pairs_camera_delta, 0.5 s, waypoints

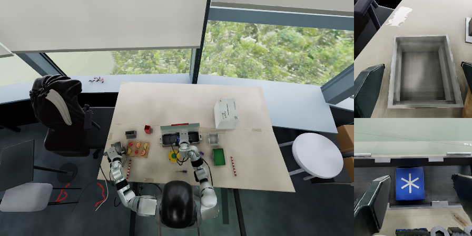R 37 125 1003, -5 -34 94, 100 -8 2, 68. L -397 206 1032, -30 -50 81, 93 -34 14, 82. Camera 1050, -1 -43 -90

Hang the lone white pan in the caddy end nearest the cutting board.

R: position x=+76 y=+11 z=-7 rotation rx=+1.0 ry=+0.1 rz=+1.3 grip=+14 | L: position x=-1 y=-1 z=+4 rotation rx=-0.2 ry=-0.1 rz=+0.0 grip=+1
